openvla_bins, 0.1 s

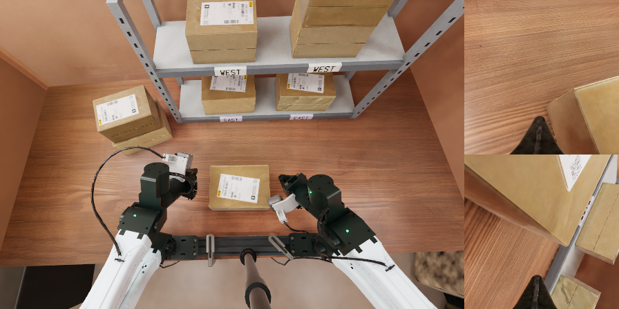R 158 74 684, -43 -40 81, -47 -67 -58, 0. L -119 56 691, 41 -37 83, 91 22 -35, 0. Camera 786, -4 -33 -94

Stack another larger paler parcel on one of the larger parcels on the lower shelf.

126 129 128 128 127 125 0 129 129 128 128 129 129 0
